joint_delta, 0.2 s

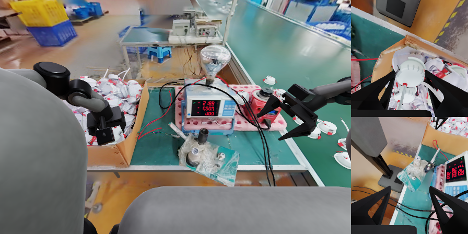R joints -19 109 -27 -123 46 -32 -74, 351 -231 223, -21 73 -65, 95 32 6, 89. L joints -58 82 -64 -112 -32 -44 -59, 386 290 142, 0 -1 -100, -37 93 -1, 68. Torso joints 600. Base. Camera 64 59 556, 70 0 -72, 0 -100 0

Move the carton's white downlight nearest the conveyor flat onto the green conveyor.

R503501483500515492520500 L500500500500500503500477 B500500500
